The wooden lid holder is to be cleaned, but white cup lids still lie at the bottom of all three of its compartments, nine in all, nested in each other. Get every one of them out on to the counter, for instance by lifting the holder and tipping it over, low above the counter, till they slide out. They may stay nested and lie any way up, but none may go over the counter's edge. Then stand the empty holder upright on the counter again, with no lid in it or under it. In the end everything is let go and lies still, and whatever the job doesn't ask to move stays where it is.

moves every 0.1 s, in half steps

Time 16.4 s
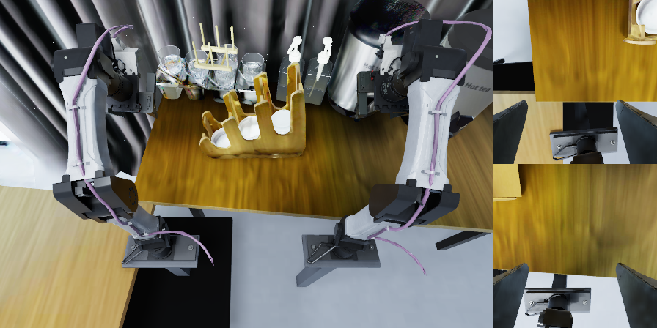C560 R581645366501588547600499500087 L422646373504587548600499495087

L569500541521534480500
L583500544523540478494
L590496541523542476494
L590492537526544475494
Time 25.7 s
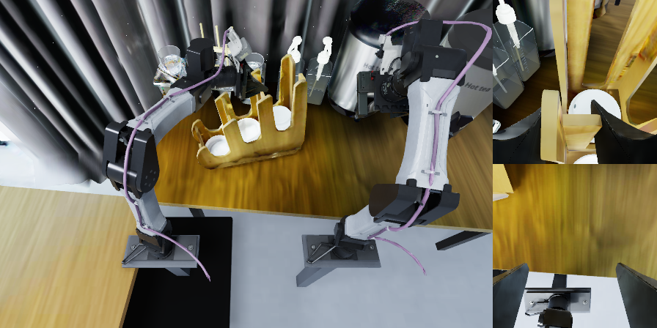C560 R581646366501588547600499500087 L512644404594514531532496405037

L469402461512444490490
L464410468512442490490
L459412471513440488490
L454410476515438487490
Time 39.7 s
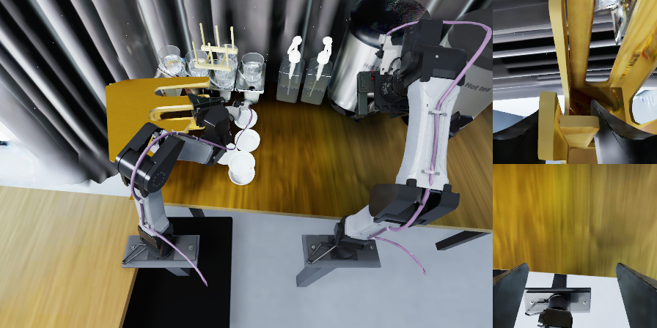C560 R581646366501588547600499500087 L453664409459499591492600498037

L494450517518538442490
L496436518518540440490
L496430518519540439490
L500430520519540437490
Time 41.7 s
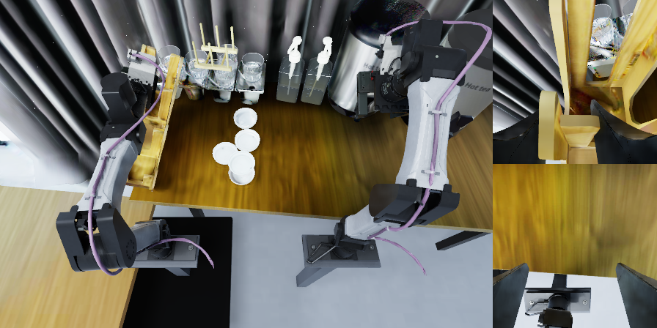C560 R581646366501588547600499500087 L417640399489514598593538505037

L543446501523532417490
L547460501521532419490
L549474502519532418490
L551486500515532419490
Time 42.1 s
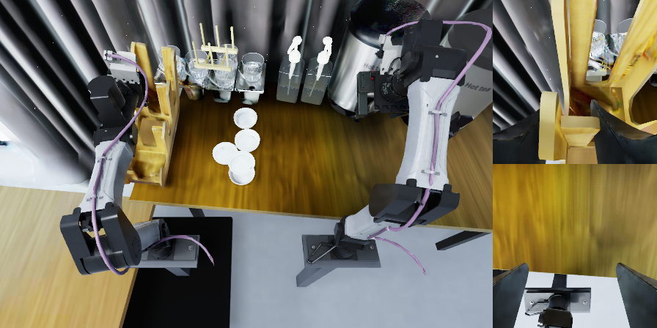C560 R581646366501588547600499500087 L414640399493510599598517506036

L553490501512532421490
L554500505508530430490
L553508511507528438490
L552514515503526445490
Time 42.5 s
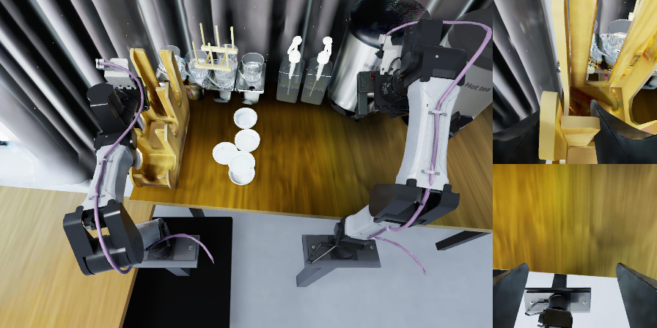C560 R581646366501588547600499500087 L414645398496510599600505504036

L549520518500524449490
L549520522497524453490
L549520522499524453490
L549514520501522453490
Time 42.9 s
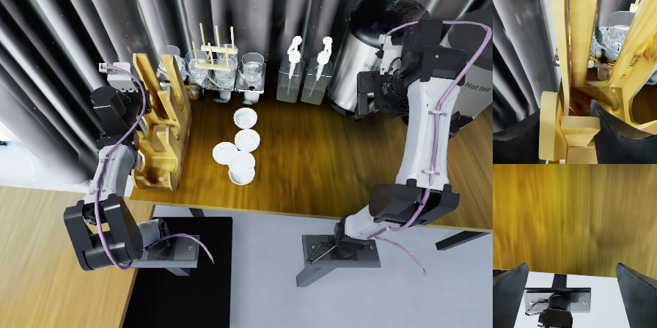C560 R581646366501588547600499500087 L414649399496512599600504504036

L551518519501524453490
L552516517499524453528
L550516516497524454528
L550518514497524454524
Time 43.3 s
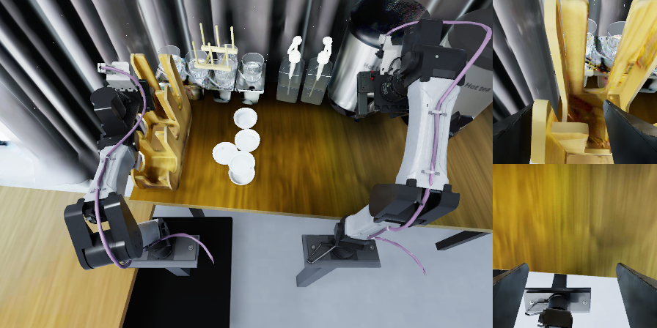C560 R581646366501588547600499500087 L414647400496507600600503504062

L551530512491524455500
L551532512489524455500
L551536512489524455500
L547534512488522457500
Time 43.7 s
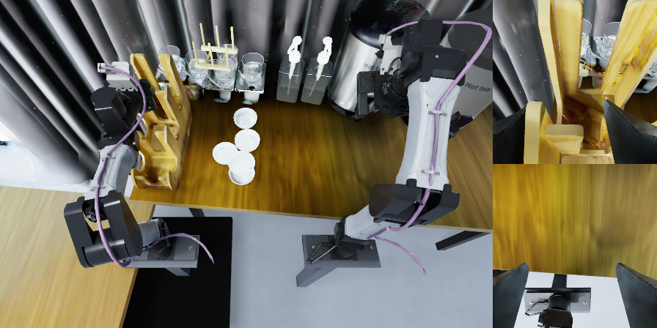C560 R581646366501588547600499500087 L415648401499508600600500501063

L541518478492518462500
L536498444495516466500
L534494432496516469500
L536482424498514471500
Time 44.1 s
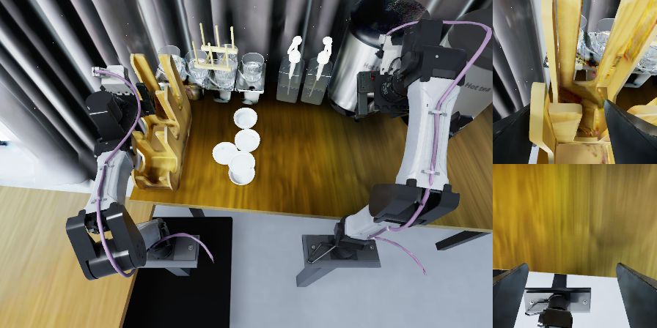C560 R581646366501588547600499500087 L415647395500509600600495500064

L533484427495514473500
L534484432497514473500
L534492456497514475500
L533480448497514475500
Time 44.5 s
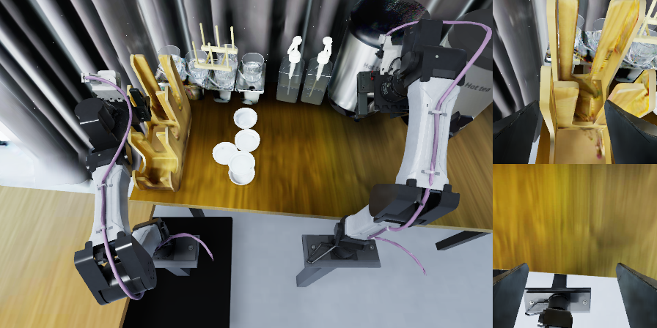C560 R581646366501588547600499500087 L415643385501510600600494500064

L531466431495514474500
L530458445501514476500
L526450473508512479500
L524478491502510478500
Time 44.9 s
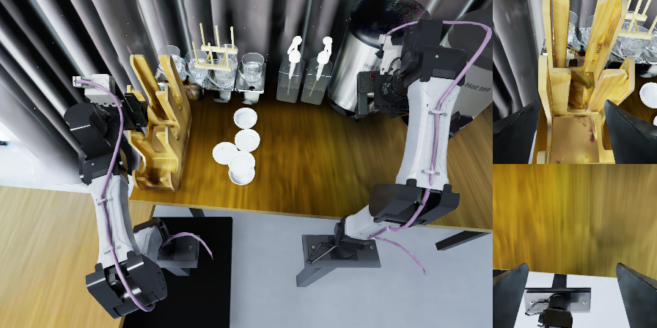C560 R581646366501588547600499500087 L417639378504510599600493497064

L521496496499508477500
L517494495499506477500
L517494495499506477500
L515494497498504479500
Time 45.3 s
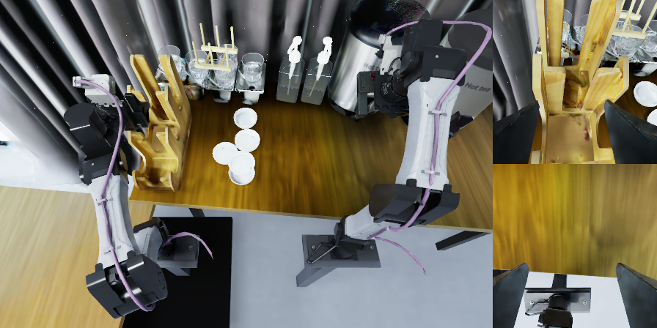C560 R581646366501588547600499500087 L418639378506510599599490495064

L511494498500502482500
L506494499501502486500
L504496499500500490500
hold
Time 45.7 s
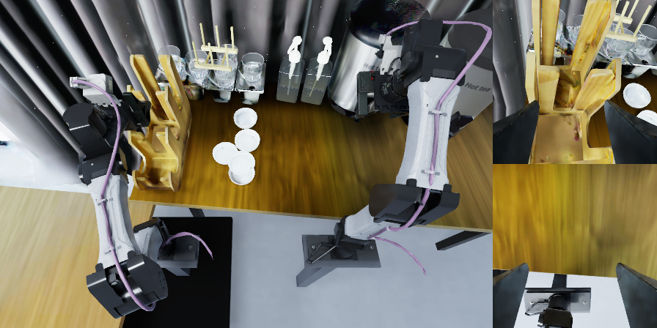C560 R581646366501588547600499500087 L419639378508510599598483494064

hold
hold
hold
hold
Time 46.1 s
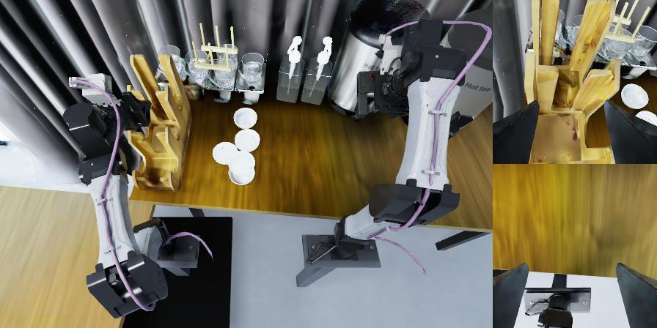C560 R581646366501588547600499500087 L419639378508510599598482494064

hold
hold
hold
hold
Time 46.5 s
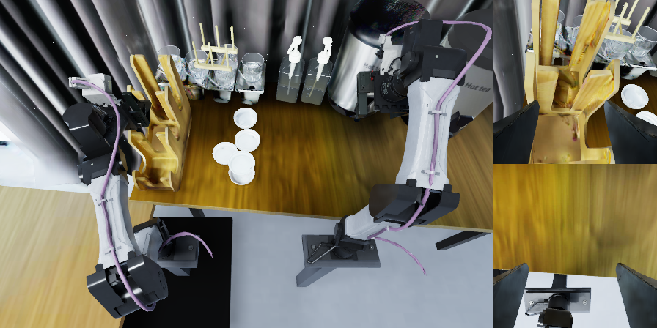C560 R581646366501588547600499500087 L419639378508510599598482494064

hold
hold
hold
hold
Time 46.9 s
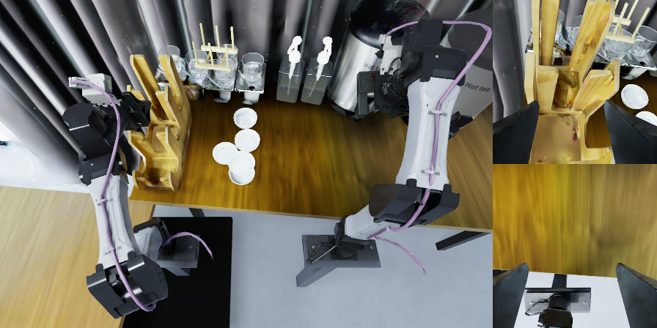C560 R581646366501588547600499500087 L419639378508510599598482494064

hold
hold
hold
hold
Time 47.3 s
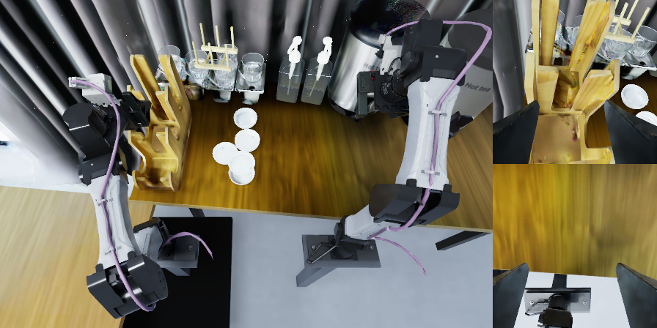C560 R581646366501588547600499500087 L419639378508510599598482494064

done
